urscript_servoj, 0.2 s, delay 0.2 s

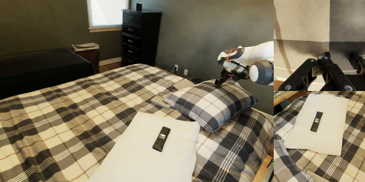R joints -43 67 -14 -51 28 127 -56, 564 -621 164, 24 -4 -97, 11 99 -1, 38. Camera 163 559 715, 65 -56 -51, -62 -78 5
servoj([-0.7459, 1.1685, -0.2447, -0.8944, 0.4860, 2.2177, -0.9824])
rq_move(144)

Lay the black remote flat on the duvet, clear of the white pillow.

servoj([-0.7590, 1.1899, -0.2338, -0.8831, 0.5044, 2.2188, -1.0096])
rq_move(96)
